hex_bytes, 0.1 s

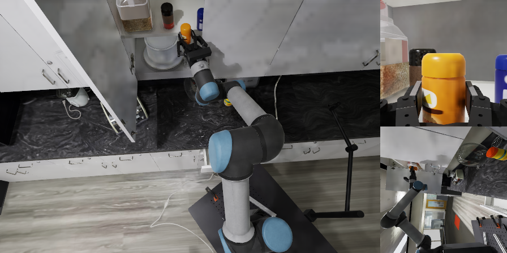R -17 695 728, -34 -16 93, 94 0 34, 41. Camera 1552, 0 92 40, 100 0 0

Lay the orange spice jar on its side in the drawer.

800800800800800800B4B
